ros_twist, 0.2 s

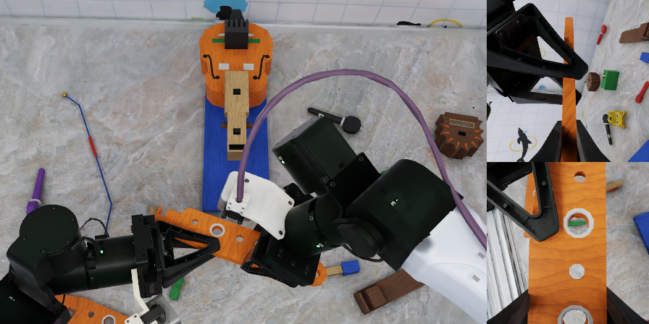R 208 -20 214, 3 54 -84, 94 -30 -15, 46. L 208 37 220, 21 -97 -12, -15 9 -99, 9. Camera 1 8 841, 47 -2 -88, 1 -100 2

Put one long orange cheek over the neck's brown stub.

right_twist: {linear: {x: -0.005, y: -0.004, z: 0.001}, angular: {x: 0.00, y: 0.00, z: 0.00}}
right_gripper: {position: 0.001}
left_twist: {linear: {x: -0.001, y: -0.002, z: -0.003}, angular: {x: 0.02, y: 0.02, z: 0.01}}
left_gripper: {position: 0.000}
